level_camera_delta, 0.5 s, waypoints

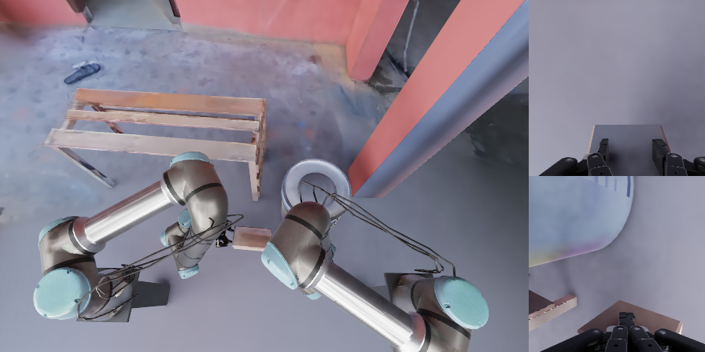R 44 1201 239, -20 80 57, -6 57 -82, 1. L -162 1207 262, 46 89 -4, 8 1 100, 49. Camera 1339, 0 90 44, 100 0 0

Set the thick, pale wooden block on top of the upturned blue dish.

R500460505500500503499 L510460505500501499501
